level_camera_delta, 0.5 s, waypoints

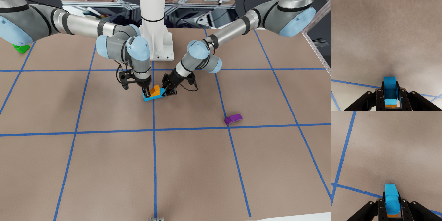R -75 648 391, 0 100 1, -31 0 95, 31. L 18 679 421, -48 86 -15, 30 0 -95, 32. Camera 703, 4 91 41, 100 -5 0

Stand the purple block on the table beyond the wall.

R495470500500500501545 L517470493501499497544
